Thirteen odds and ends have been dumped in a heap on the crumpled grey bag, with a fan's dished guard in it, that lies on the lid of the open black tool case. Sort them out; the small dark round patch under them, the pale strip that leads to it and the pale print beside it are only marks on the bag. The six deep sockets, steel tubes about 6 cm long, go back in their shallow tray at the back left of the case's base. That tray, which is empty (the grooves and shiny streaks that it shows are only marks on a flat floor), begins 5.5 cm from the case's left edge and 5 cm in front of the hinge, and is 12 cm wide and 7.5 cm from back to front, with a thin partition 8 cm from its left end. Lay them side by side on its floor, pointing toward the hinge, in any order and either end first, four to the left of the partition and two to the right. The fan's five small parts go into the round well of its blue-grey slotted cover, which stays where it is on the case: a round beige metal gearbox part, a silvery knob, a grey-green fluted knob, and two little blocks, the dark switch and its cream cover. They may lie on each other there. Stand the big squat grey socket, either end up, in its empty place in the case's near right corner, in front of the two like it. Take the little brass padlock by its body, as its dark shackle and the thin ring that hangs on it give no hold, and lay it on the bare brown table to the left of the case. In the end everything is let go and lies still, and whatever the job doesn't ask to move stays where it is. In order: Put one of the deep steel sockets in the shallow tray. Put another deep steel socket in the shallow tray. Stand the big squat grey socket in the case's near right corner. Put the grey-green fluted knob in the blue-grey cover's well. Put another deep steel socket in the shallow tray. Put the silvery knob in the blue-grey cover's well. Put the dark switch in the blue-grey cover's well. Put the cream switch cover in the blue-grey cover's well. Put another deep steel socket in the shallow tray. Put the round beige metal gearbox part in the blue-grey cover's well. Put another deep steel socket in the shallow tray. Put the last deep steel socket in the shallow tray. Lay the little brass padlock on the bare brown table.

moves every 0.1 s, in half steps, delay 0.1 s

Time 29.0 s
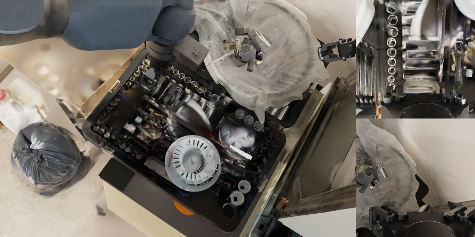C569 R612660355522583552592464519103e594548243 L514722350500600502446501416058e453591312

L497500503500500500514
hold
L500498500
L499498498500500500493e490508502
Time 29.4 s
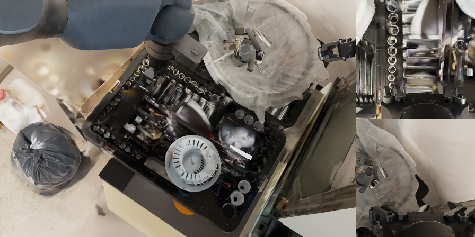C569 R612660355522583552592464519103e594548243 L514722351500600502447502415069e453592312

L499492498498500501491e487506501
L501488497497500499494
L503470503
L501456504
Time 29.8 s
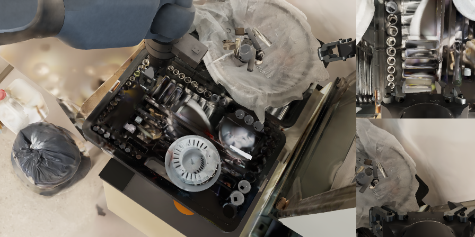C569 R612660355522583552592464519103e594548243 L514721350500600500447500415062e451592312

L506446504501498497500
L503446503500496496500
L523428514499490486495
L542412524497484477495
